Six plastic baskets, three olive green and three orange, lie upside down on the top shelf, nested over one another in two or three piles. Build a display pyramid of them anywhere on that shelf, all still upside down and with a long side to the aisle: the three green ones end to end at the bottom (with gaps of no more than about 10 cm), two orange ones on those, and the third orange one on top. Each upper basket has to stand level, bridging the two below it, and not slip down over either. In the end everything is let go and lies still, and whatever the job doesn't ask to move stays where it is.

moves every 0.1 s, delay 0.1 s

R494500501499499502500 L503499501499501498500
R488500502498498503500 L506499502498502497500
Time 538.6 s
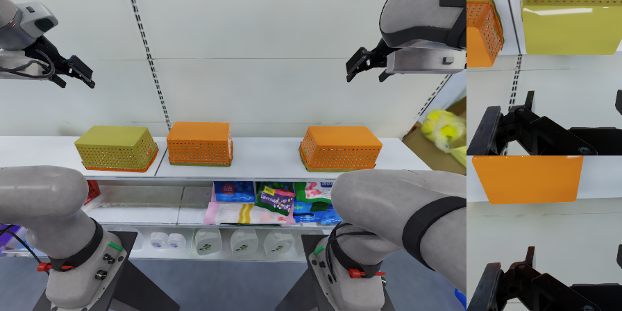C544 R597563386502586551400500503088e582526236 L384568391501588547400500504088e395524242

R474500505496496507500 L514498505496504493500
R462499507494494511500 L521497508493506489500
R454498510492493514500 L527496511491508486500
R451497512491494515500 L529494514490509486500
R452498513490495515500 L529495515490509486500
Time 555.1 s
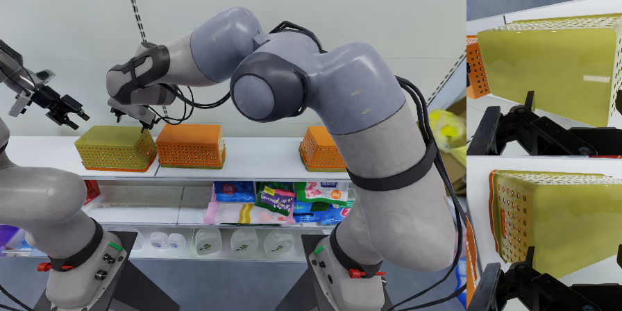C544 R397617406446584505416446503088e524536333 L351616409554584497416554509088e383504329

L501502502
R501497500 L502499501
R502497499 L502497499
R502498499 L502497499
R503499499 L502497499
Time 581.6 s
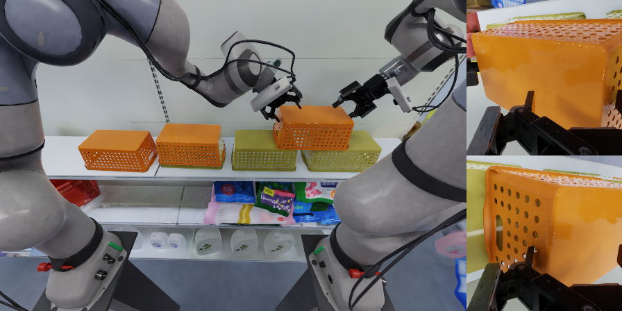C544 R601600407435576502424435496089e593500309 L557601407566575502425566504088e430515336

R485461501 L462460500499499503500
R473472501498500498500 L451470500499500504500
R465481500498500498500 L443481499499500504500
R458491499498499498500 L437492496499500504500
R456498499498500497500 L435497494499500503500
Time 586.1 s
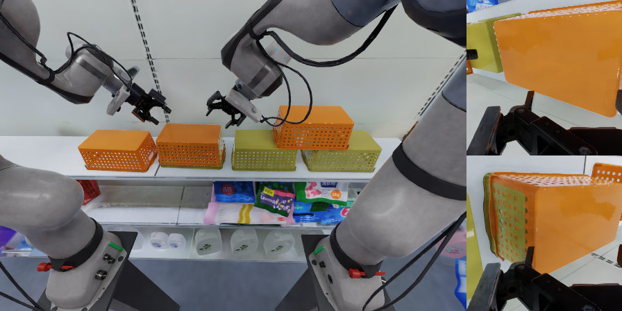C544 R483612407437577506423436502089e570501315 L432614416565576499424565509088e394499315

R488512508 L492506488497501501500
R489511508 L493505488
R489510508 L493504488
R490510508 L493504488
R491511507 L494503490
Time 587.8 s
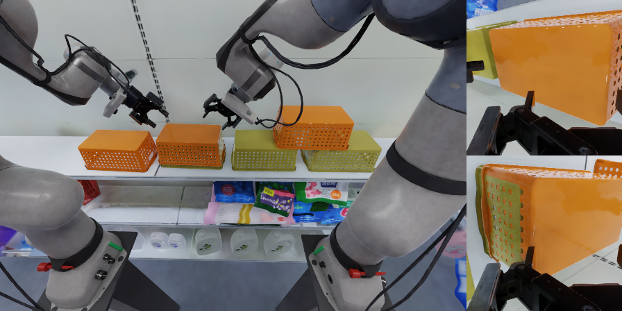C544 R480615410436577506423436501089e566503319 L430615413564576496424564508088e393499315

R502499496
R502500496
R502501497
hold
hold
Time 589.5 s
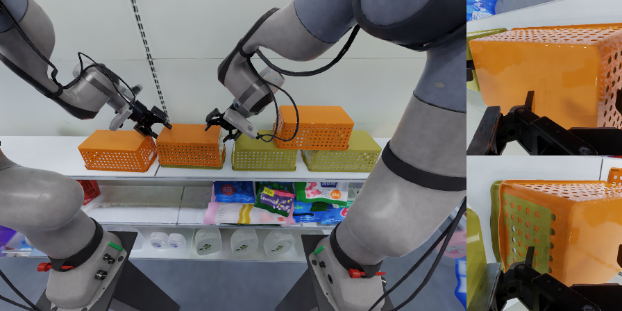C544 R480629405435576504424435502089e563505324 L432629408564576494424564506088e395501321

R480508512 L519508509504499500500
R480507510 L519507508503499500500
R480508507 L518507505503499500500
R481509506 L518507502
R481510505 L517507501
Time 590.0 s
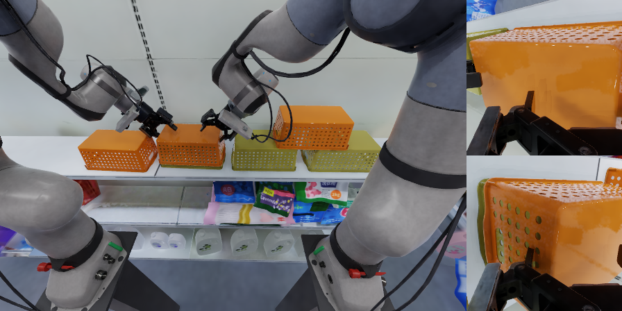C544 R475629405435576504424435501089e561506325 L437630409564577495424564508088e396501322

R480510505 L518507499
R477510504 L521506497
R476505503 L523502496
R474500503 L524497495
R474489503 L524485496
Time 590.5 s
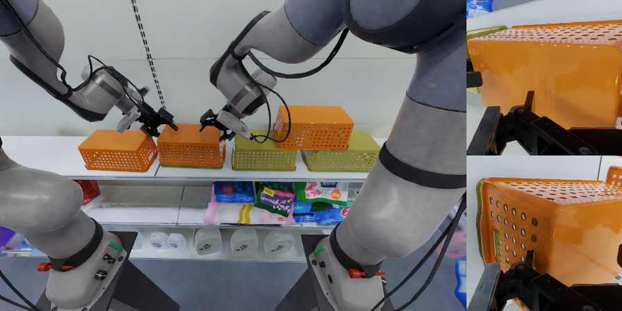C544 R475629406436576506423436501089e561506325 L437630409563578497423563508088e396501321

R475477503 L524474496
R475463503 L524460497
R475451503 L524450497
R477443501 L526443496500502497500
R478439500 L527441495499502496500
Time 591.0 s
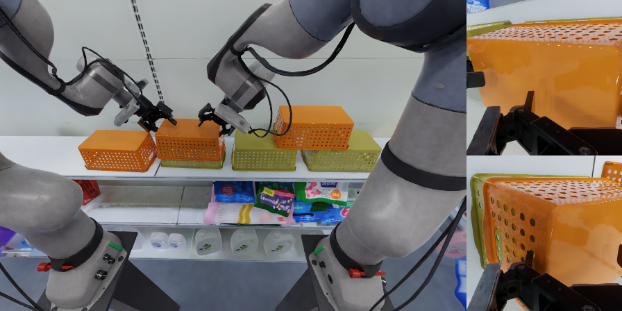C544 R474620408438578507422437501089e563505321 L436620410561579499421561507088e395499314

R483440499 L532441494498502495500
R487442498 L536443495498502495500
R500453497 L549454494498502495500
R512463496 L561464494498503496500
R519473494498499501500 L569473493498503496500
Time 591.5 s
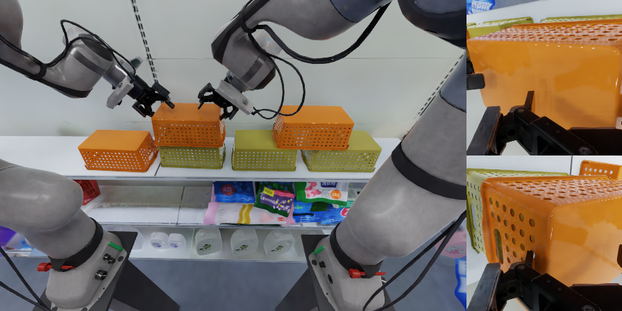C544 R478603409436577507423436501089e570501313 L440603411562578501422562507088e393498304

R525482493 L576482493498503496500
R528487494499498500500 L578488495498502496500
R528490494 L579491496499501496500
R529493495500497500500 L579495498499500495500
R529496495500496501500 L579499499499500495500
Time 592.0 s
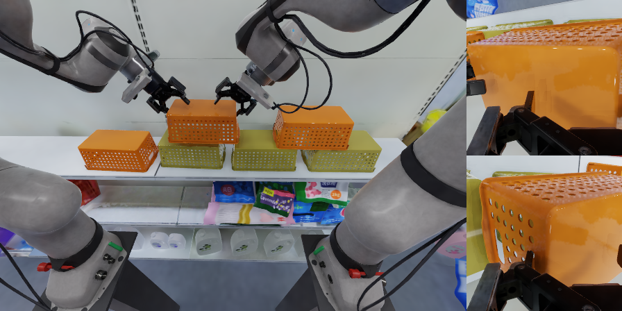C544 R496600408436577505423436503089e577499307 L457599408561579500421561507088e395498303

R525502494500496501500 L576507500499500495500
R522508494501496500500 L572514501498500495500
R509511495501497500500 L558517503498501495500
R498511496 L545518505498501495500
R492508498 L532515508499501495500
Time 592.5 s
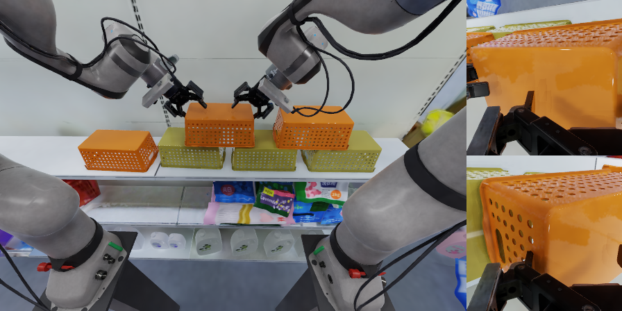C544 R509605407437577504423437501089e580499305 L471604406561579499421561506088e398498305

R491506502 L524513511500501495500
R494506505 L519509512500501495500
R499508506 L515508512501501496500
R503508507 L511506513501501496500
R506509507 L507507514501501496500
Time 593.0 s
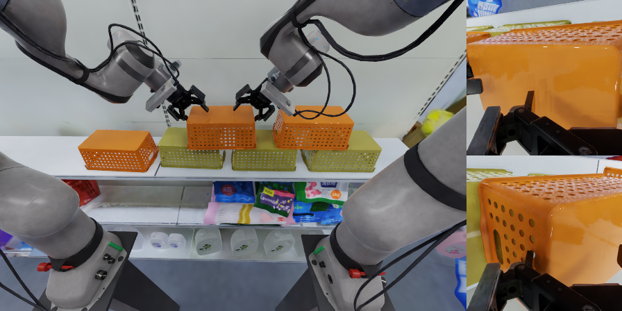C544 R510606407436576504424435500089e581499305 L471607407562578499422562505088e399499309

R509509508 L504507515501501497500
R510509509 L501507514500501497500
R511508508 L500506513500501497500
R511507507 L499505512500501497500
R511507506 L499504510500502497500
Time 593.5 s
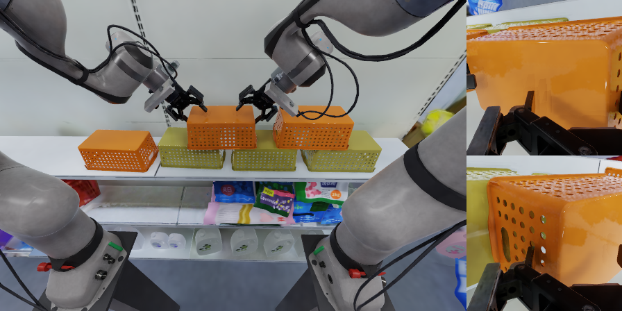C544 R513607407435576504424435500089e581499305 L469607408562578500422562505088e399499309

R509506506 L501504509500502497500
R506506506 L503504508500502497500
R504505505 L505504508500502498500
R503505505 L506504508501502498500
R502505505 L506504508501502498500
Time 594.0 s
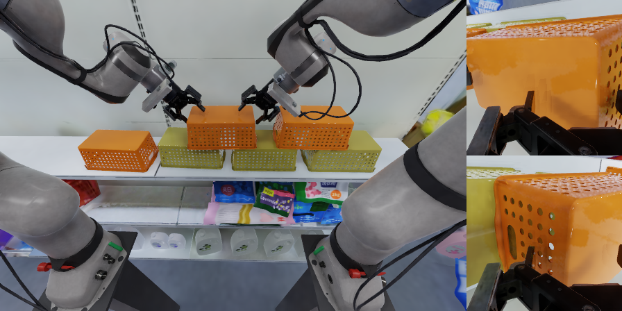C544 R514607408435576504424435500089e581499305 L467607409563578499422563505088e399499310

R502505505 L506504508501502498500
R502505505 L506504508
R502505504 L506503507
R501505504 L504502505
R500503504 L503501502
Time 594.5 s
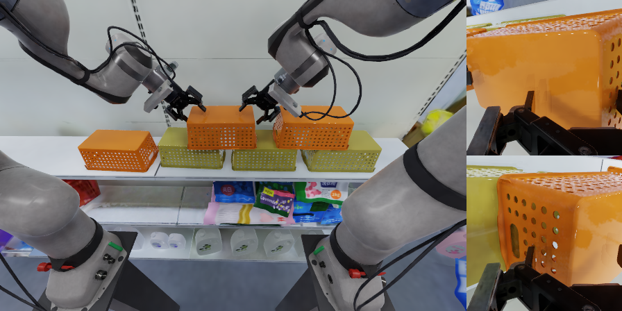C544 R515608408435576504424435500089e581499306 L469609410564577499423564506088e399499312

R499501504
R498499503 L500498499
R498499502 L499498498
L499498498
L499498498
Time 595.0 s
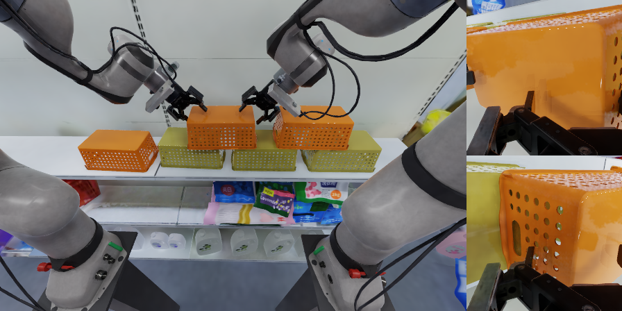C544 R515608409436577504423436499089e580499307 L469609411564577499423564506088e400499313

L499498498
L499498498
L499498498
L499498498
R500494499 L499492498
R501488499 L498486498
R501474500 L497473499
R501461500 L495463500
R497451499 L488456501
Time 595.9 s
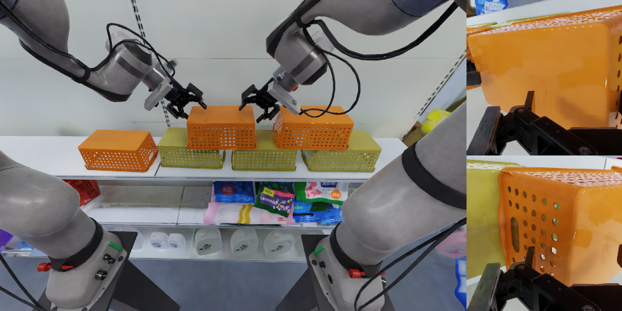C544 R515605410437577503422437499089e581499306 L469603411566575499425566507088e398499310

R494446497 L482454500
R482455495 L469464500499499503500
R470466494 L459475499498499503500
R462477493499501500500 L454485499498499504500
R455487493 L451494499498499504500
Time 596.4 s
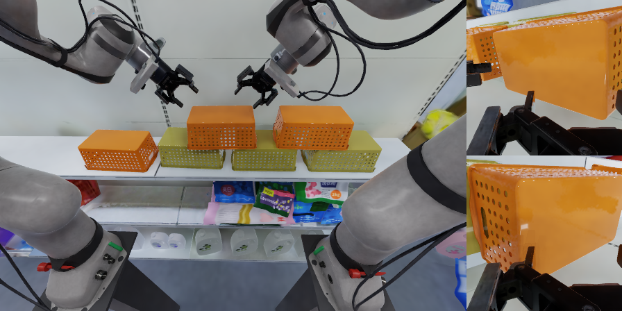C544 R507591410436576503424436499089e582498302 L460589412566575499425566507088e395498303

R453492496500502498500 L450498498499500504500
R453497500500503498500 L451501497499500504500
R451501502500503498500 L450503496500501504500
R451503504 L449503496500501504500
R451503505 L449503495500501504500
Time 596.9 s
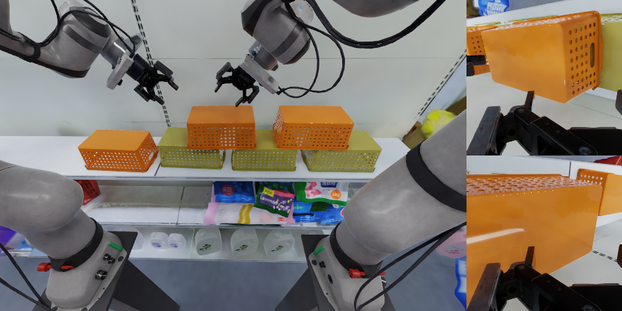C544 R488588408437578503422437499089e578499305 L440588412565576499424565506088e392498300

R450502505 L449503495500501504500
R449501505 L449503495500501504500
R449500505 L450503496500501504500
R449500505500502499500 L449503497500502504500
R449501505 L449502498500502504500
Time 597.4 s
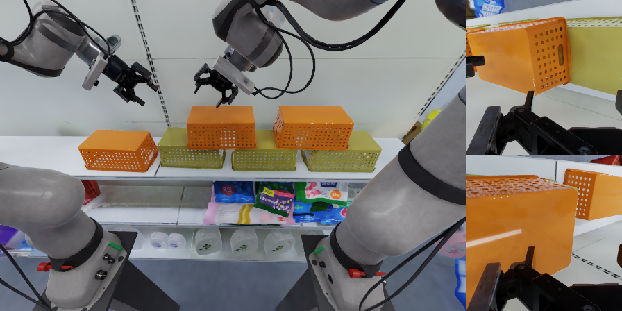C544 R472589407437578503422437499089e572500311 L424589411565576499424565506088e390498299

R449501505 L449502499500502504500
R448503504500503499500 L449505500500501504500
R448505504 L449508501499501504500
R448506504 L449511501498502504500
R449510504 L449517502498502505500
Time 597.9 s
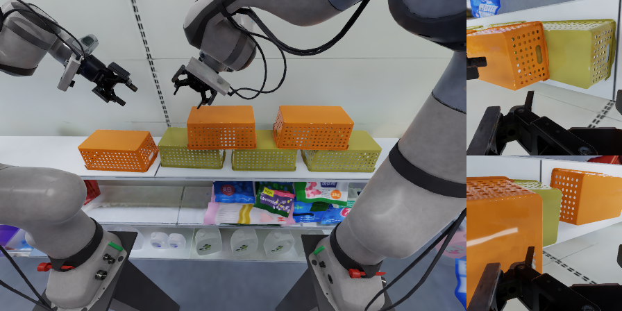C544 R452590407439579504421439500089e563504318 L404588410565576500424564508088e388498300

R450514504 L449522504498502505500
R451516504 L450526504497502505500
R451519504 L451529504497502505500
R451520504500502500500 L451531504497503505500
R452521503 L452532503497503505500
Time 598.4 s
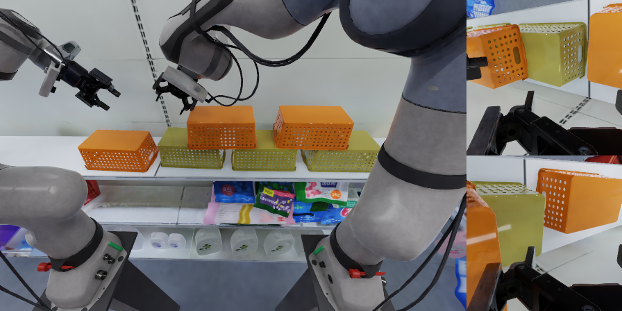C544 R438597406440580504420440500089e554509325 L390594409564577501423563508088e387499304

R452521503 L451533503496503504500
R451521503 L450533502496502504500
R452521503499503501500 L450533502496502505500
R451521503499503501500 L450533502496503505500
R451521503500503501500 L451533501496503505500
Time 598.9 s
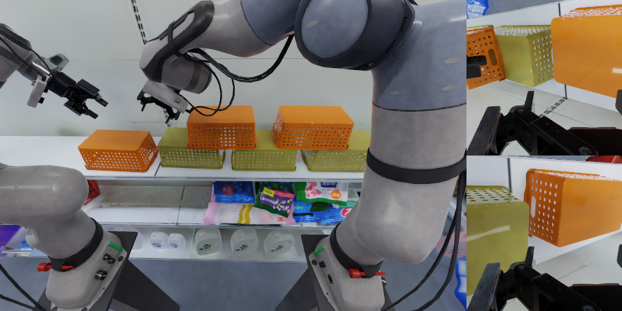C544 R422606405441581504419441501089e544517331 L374603409563578501423563508088e385500314

R451520504500503501500 L451532501496503504500
R455520505 L453532500496503504500
R460519505 L458531500496503504500
R466516506 L464528501496503504500
R473513506 L471525501496502503500
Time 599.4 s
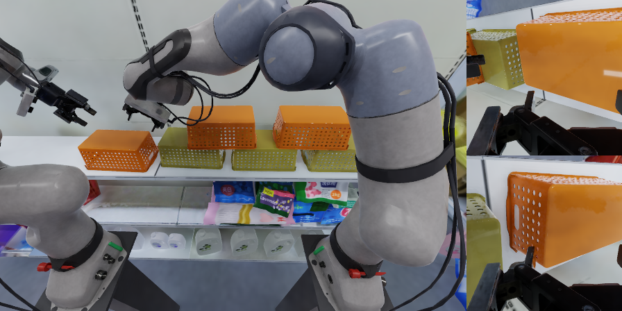C544 R406616404442581504419442501089e533527335 L359612409562579500422562509088e382503324

R478510506 L477522502497502503500
R482508506 L481520502497502503500
R486506505 L484518502497502502500
R487504505 L485516502498501502500
R488504504 L485516502498501502500
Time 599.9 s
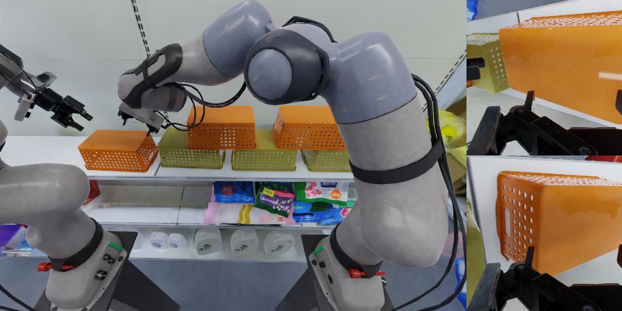C544 R402620405442581504419442501089e529532336 L355617408561579499421561509088e380504328

R490502504 L488513502498501502500
R491502504 L488514503
R491503504 L488514503
R492502504 L489513504
R494500504 L491512504
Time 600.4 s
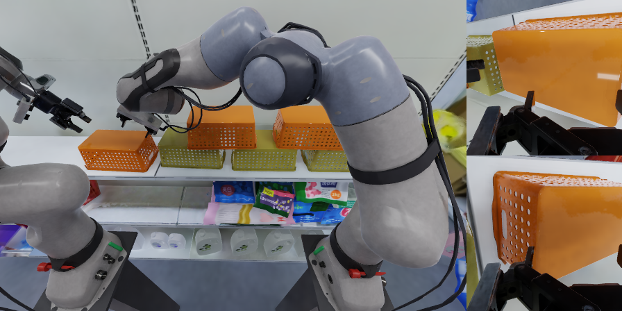C544 R400621405442581504419442501089e528534337 L353618408561579498421561510088e380505330

R495499504 L492510504
R496498504 L493509504
R496497504 L493509504
R496497503 L494509504
R497498502 L494508504
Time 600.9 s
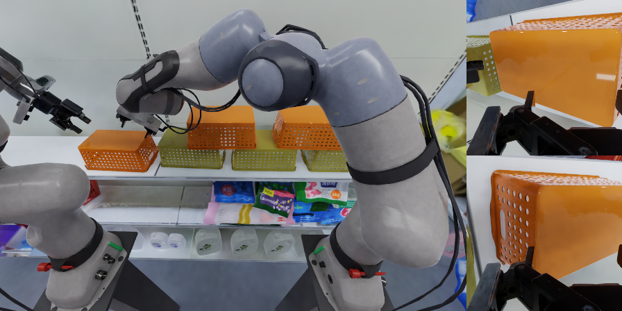C544 R399621405441581505419441502089e527535337 L352619408560580498421560509088e379506332

R498499501 L496507503
L498504502
hold
hold
L501498500
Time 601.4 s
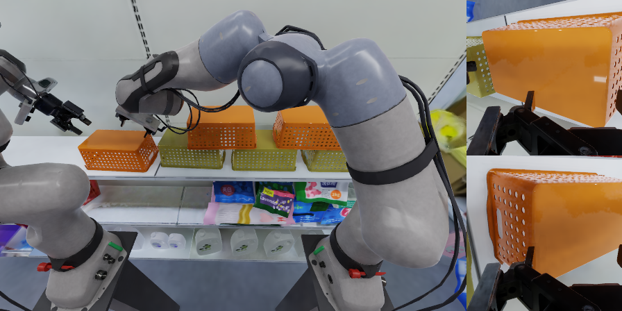C544 R399621406441580506420441503089e527535337 L350622409560580497420560509088e379507334

L502498499
L502498499
L502498499
L502498499
L502498499
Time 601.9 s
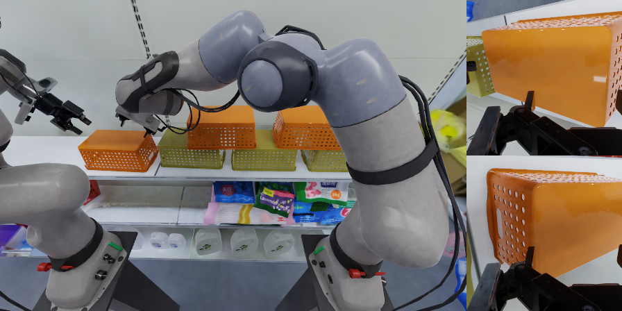C544 R399621406441580506420441503089e527536337 L350622409560580497420560509088e379507335

L501498499
L501498499
R500509498 L502507497
R501518497 L502516496
R499531497 L504529495
R498540497 L504541495
R496540497 L506545496
R494536499 L507545497
R491522500 L508533499
